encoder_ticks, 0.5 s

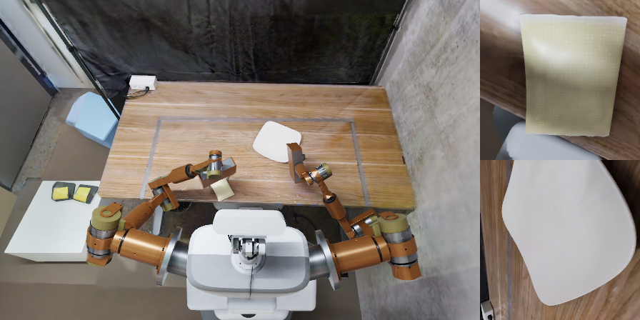R joints 122 -88 -106 -115 1 93 113, 497 -185 89, 76 13 -64, -61 -18 -77, 84. L joints 38 99 -44 -105 -44 129 -118, 356 139 70, 7 5 -100, 50 -87 0, 84. Camera -181 9 1252, 48 3 -88, 3 -100 -1
3441,1043,844,740,2059,3107,3330,84,2478,3171,1547,851,1550,3516,711,84

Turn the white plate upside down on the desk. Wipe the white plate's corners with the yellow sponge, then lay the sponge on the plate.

3402,1059,839,732,2081,3065,3333,31,2477,3158,1577,852,1538,3487,699,84
